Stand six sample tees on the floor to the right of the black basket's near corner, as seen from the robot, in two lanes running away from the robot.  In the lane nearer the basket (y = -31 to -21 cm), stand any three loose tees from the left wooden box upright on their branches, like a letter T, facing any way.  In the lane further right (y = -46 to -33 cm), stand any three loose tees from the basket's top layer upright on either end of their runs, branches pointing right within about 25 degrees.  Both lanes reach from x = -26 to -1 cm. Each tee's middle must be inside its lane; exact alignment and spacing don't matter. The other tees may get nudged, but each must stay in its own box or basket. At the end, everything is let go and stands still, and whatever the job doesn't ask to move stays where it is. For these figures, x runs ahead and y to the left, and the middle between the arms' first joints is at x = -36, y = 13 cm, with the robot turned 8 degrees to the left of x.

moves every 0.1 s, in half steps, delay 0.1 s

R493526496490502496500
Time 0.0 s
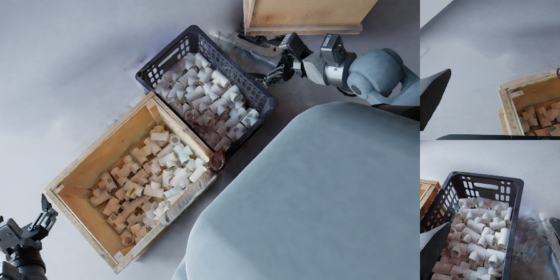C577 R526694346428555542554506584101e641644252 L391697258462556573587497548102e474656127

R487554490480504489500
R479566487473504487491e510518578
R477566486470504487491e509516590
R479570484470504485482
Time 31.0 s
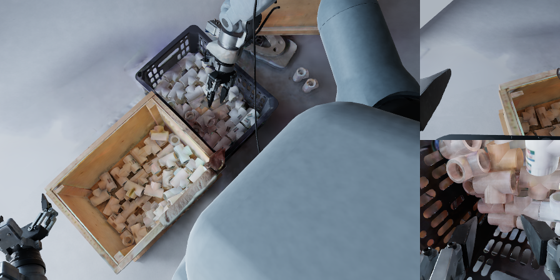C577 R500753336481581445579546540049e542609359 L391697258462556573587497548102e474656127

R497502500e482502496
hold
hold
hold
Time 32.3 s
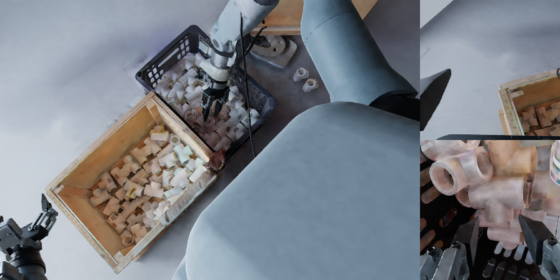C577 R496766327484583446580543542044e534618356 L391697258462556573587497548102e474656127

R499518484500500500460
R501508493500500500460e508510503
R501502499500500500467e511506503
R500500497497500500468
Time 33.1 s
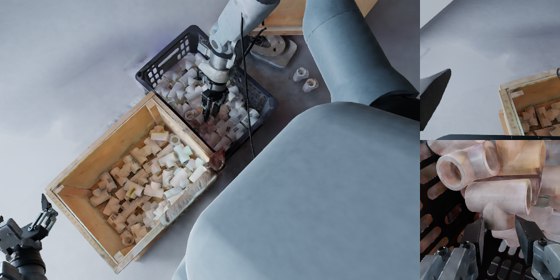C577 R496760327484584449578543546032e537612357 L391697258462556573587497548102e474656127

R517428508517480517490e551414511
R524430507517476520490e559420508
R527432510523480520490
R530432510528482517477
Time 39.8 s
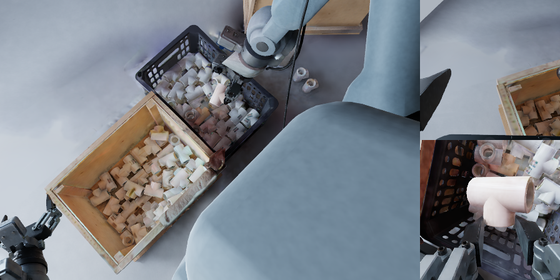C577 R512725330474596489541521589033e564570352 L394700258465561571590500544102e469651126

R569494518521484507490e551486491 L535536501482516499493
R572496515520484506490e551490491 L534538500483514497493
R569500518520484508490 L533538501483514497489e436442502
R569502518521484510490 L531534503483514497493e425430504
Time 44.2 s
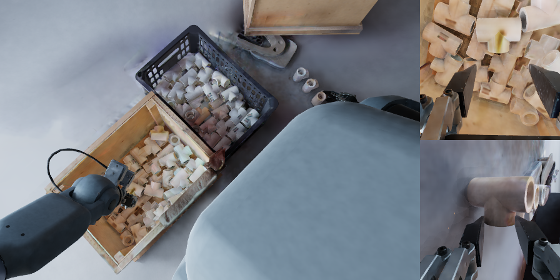C577 R603788352433549556470413540033e630662296 L436764263502600502593499462054e404614217

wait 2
R500504500 L497530503500500500494
R500506500 L499558507497498500494
R500504500500500500514 L500566503496498499492e516538549
R501500501501500499514 L500558508497498497495e516530549
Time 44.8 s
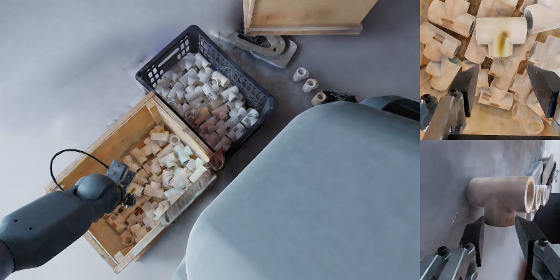C577 R603789352433549556470413540033e630662296 L436773264503600501593498463048e405619221

R501500501500500500512 L493548501
L496542496
R520486486 L500538497
R534474469 L500536500e513520527
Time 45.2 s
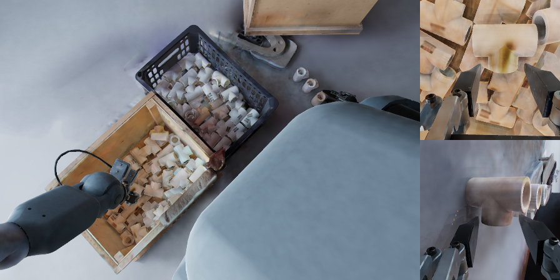C577 R604788352433548556471413540045e631660296 L435781265503600500593497463045e407624227

R511462463 L500522500500500500460e511508525
R473454468496498499500 L499508496500500500460
R456460476494498500500 L499502496500500500467
R449462475493496501500 L499502496500500500469
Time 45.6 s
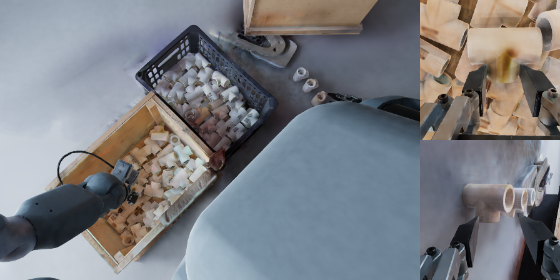C577 R604780346433551555469414541045e637650298 L436783265503600501593497463032e409625231

R442460473490496501500 L499502496499500501469
R452464483493498501500 L499502496499500501469e506492517
R449464480493496501505e513454518 L499486496e503480514
R445462476492496500505e510450524 L499472496
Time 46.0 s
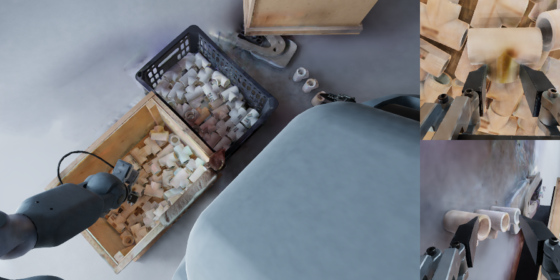C577 R594773342432554550467417545046e640639304 L436783264503600500593497463032e409624231

R455466486494498500500 L500474500
R452466483493496501500 L504474504501500499490
R448464476492496500500 L504470504503502497490
R453468485493496501500 L503474503
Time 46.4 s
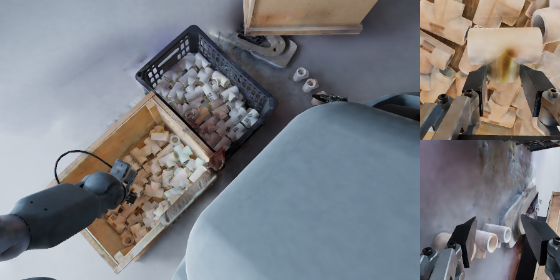C577 R585766339432556547466419548049e641631309 L435777265503600501593497463032e408619231

R450468482492496500505 L507474507507504496490
R449464480490496499505 L514468511510506493490e493468487
R452468483493496501500 L511472508507504493490e496474490
R452468480492496500500 L511472511510504493490
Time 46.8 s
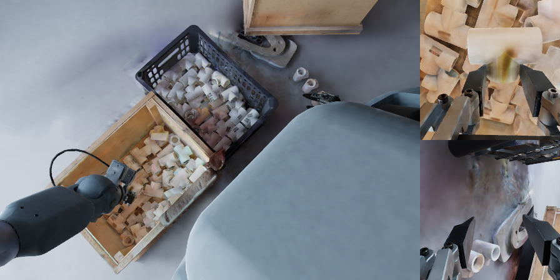C577 R576760336430558542465421551053e638623317 L437772267507600506592496460032e407614228

R449466478490496499500 L514470514513506493490
R450468485492496500500 L513476510510504493490
R453468479492496500505 L516476516511506491490
R449464478489494497505 L517470520513508490490
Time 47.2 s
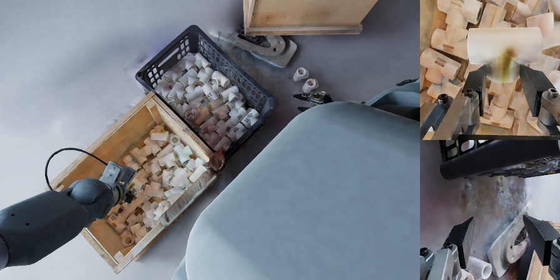C577 R568754333431562537462425555054e634617325 L439767269512598513590495456032e405610224

R453470482492494500500 L513474516510506493490
R450468482490494501500 L514476517511506491490
R449466478486494497500 L520472520513508490490
R453470482490494499500 L514476514510504493490
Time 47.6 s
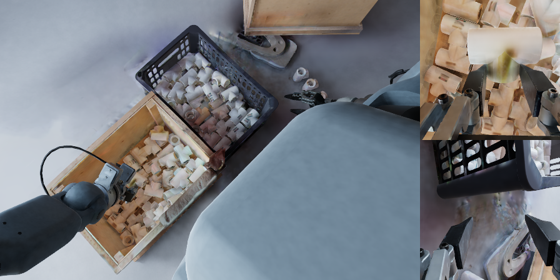C577 R559747330430565530459430559058e627610334 L442762273519596521587493451032e404608220

R452470477489492500507 L516474518513506493490e494494472
R449468475484492496507 L520472520516508490490e494496466
R453470482487492499505 L517476520511504491490
R452468477486492500505 L517474523511506491490
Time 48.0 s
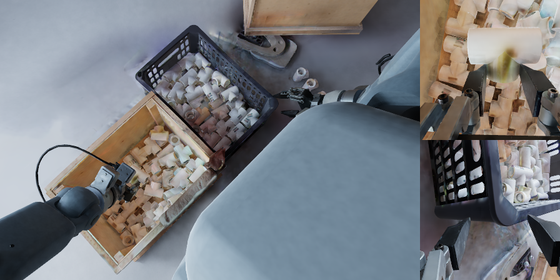C577 R549740326430568521456435562064e615602344 L445757276525593527585493447032e403606216

R450468476482490496500e420454547 L521466527514508491490
R450468482486490497500e431462538 L513474521511506494490
R450470479484490499505 L516474521513506493490
R448470476477490497505 L518470524514508491490
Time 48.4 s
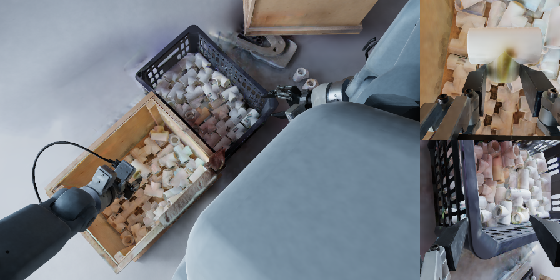C577 R541735322431572508450444567068e602594351 L449752280531589534581493442032e403605213

R435464480475486500509 L520466525516508490490
R432462480475486500507 L521466527517510491490e497504472
R432464483475488500509 L518466527517510491490e497506472
R429464480475490503506 L523466528517508491490
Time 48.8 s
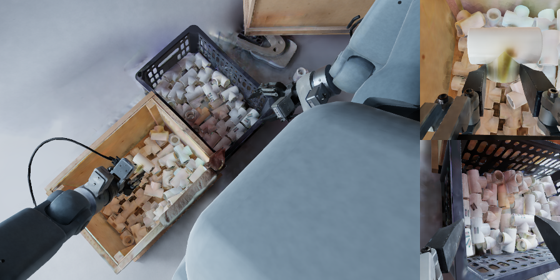C577 R529727318432572488444459572078e592586353 L452745284539582541577495436033e403605209

R433468485477492503500 L521468527517508491490
R432470489482494504500 L520468525517510491490
R429468489484496507500 L518468527517510494490
R433470485484498507500 L517468528517510494490
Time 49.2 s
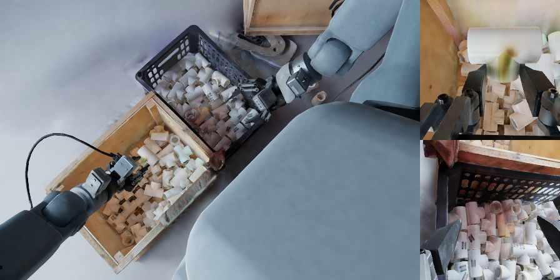C577 R516720315430567475443468576081e587583354 L456739289546575547572499431033e402605206

R435474483484500504500e496506504 L520468528517510494490
R433474485484500504500e499510504 L518470527517510497490
R432472486484500507500 L520468525517510497490e499512484
R432474486484500507500 L518468527514508491490e499516487
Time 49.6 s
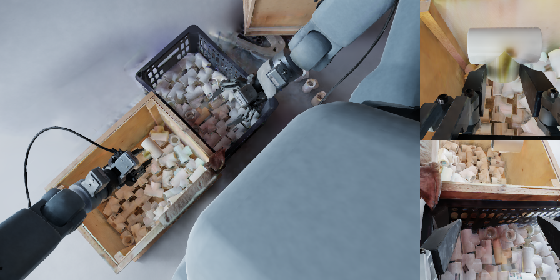C577 R503714312428562468444476579081e584584355 L460733294552568552567506426033e402606205

R431476485483498506500 L518470527513506487490
R432478483483498506500e484522510 L516472527511506489490
R460488492492498503500e507522504 L510484516507504493490
R466490494492498503500 L507484516506502494490
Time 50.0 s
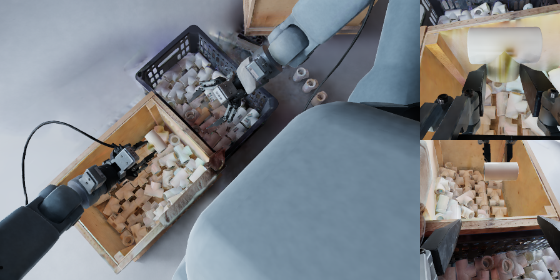C577 R491710309426556461444482581081e580587357 L463728298559560554564506424033e402608204

R462490493487498501500 L511484514506502494490
R459490493489496503500 L511482517506504494490
R466494494492496503500e501526507 L510486513504504493490
R475496494493498501500e514528503 L506488511504502496490e500514492
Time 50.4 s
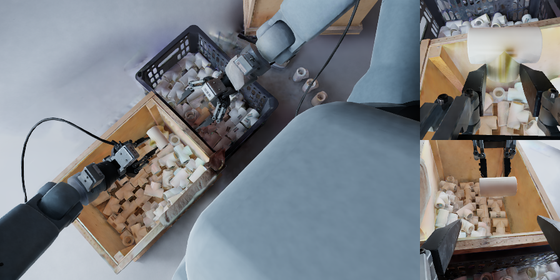C577 R484708307427552455442488581081e577589358 L465725300562556555563506422033e402609205

R480494500493500501500 L504494507e500514489
R484496499 L506492508503500497490
R486498497496498501500 L509490508504502496490
R487498496e510520501 L506490508
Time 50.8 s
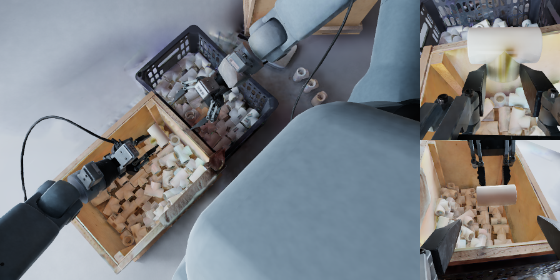C577 R481706307426549453442491581081e578593359 L466724301564554555562506422033e402611204

R487500499494498500500e516524501 L504492510503502497490
R486496500 L507490510
R484498499496498501500 L506490508503502497490e500514489
R492498497 L506492506e500516486
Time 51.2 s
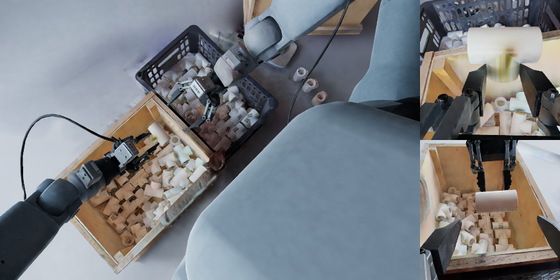C577 R479706307427547451441493581081e579596359 L467722302565552555561506421033e402612204

Re511512500 L500496506
Re516510499 L501498504
hold
hold
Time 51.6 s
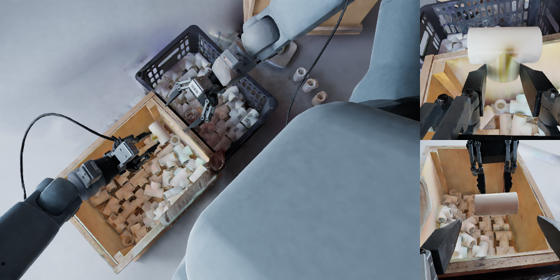C577 R478706307427547450441494581081e580597359 L467722302566552555561506421033e402613203

L500496503
hold
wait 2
R482516487499498499500
R463530475496496499500
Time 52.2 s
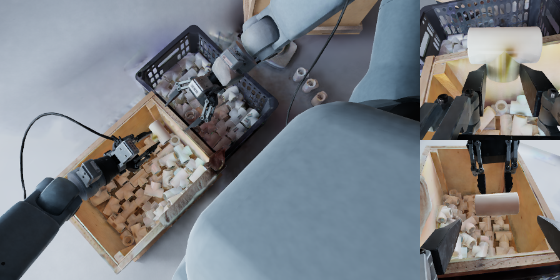C577 R477707306427547450441494580081e577598360 L467722302566551555561506421033e402613202

R457532469
R462530476497498500500e465542507
R467526476499498499493e476540504
R466524477500500500493 Le500510489
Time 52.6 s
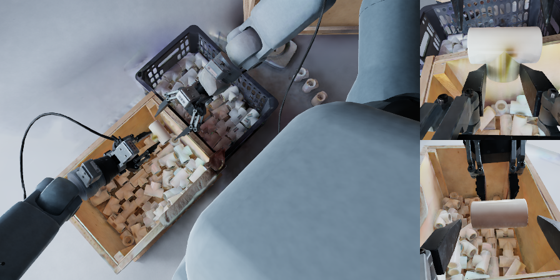C577 R470713300429547447439496579080e568604361 L467722302566551555561506421033e402613202

R479512484500500500460 Le501512487
R494504494500500500460
R499500501500500500460
R500500500500500500460
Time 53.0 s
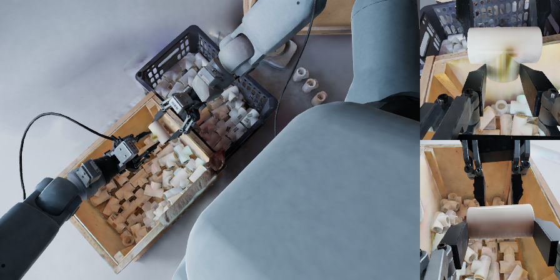C577 R467714298429546447439496579060e566607362 L467722302566551555561506421033e402614201

R500500500500500500460e511508500 L500502500500500500521
R500500500500500500460e511508500 L500502500500500500521
R511490511 L493494493500500500518
R524482521 L484488484500500500506
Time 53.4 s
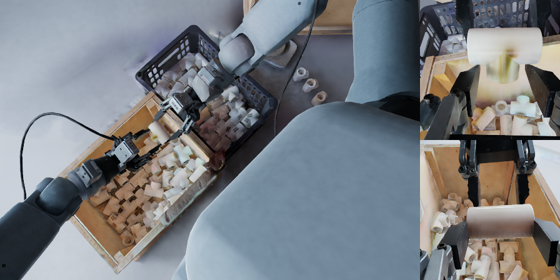C577 R468714299429546447439496579060e569607361 L467722302566551555561506421051e402614200

R541482532499510499490 L480486483500498500500
R550486535497516497490 L482488482497494500500e503494460
R559498537497516497490 L484492482492490500500e503494458
R561504538499516499490e590506480 L489492486489486500500
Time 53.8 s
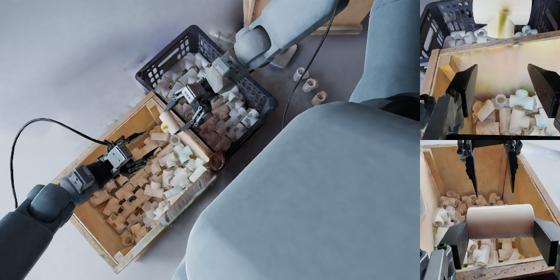C577 R477712306425547453446498584060e581605359 L462720298563553557565504424052e402612194

R559508537499516499490e589510476 L493490490490486499500
R558510535497514497490 L494496492487484499500
R561510535497514497490 L494508489483480500500
R560510539499514499490 L499508490484480499500
